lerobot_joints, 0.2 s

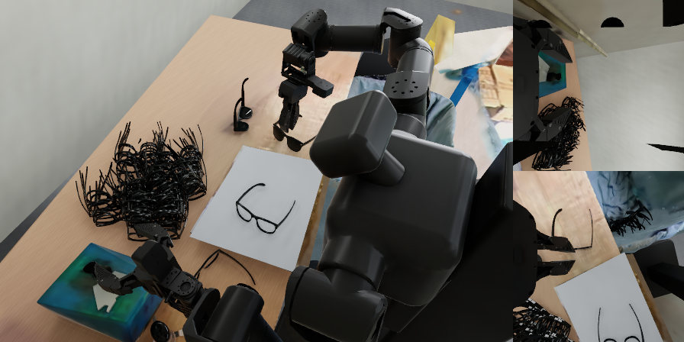R joints -76 -89 83 -93 13 -65 71, 332 -416 114, 0 12 -99, 31 94 12, 21. L joints 6 9 15 -157 12 70 -10, 483 245 260, 96 -11 -25, -12 -99 -2, 108. Camera 27 476 1008, 27 -58 -77, -90 -43 1
{"right_j1.pos": -76.0, "right_j2.pos": -88.6, "right_j3.pos": 83.1, "right_j4.pos": -92.9, "right_j5.pos": 12.7, "right_j6.pos": -65.1, "right_j7.pos": 70.5, "right_grip.pos": 19, "left_j1.pos": 5.8, "left_j2.pos": 8.8, "left_j3.pos": 14.6, "left_j4.pos": -156.9, "left_j5.pos": 12.2, "left_j6.pos": 70.3, "left_j7.pos": -9.8, "left_grip.pos": 100}

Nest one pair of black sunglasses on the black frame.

{"right_j1.pos": -76.2, "right_j2.pos": -89.0, "right_j3.pos": 82.9, "right_j4.pos": -90.7, "right_j5.pos": 15.3, "right_j6.pos": -66.8, "right_j7.pos": 68.0, "right_grip.pos": 20, "left_j1.pos": 5.8, "left_j2.pos": 8.8, "left_j3.pos": 14.6, "left_j4.pos": -156.9, "left_j5.pos": 12.2, "left_j6.pos": 70.3, "left_j7.pos": -9.8, "left_grip.pos": 100}
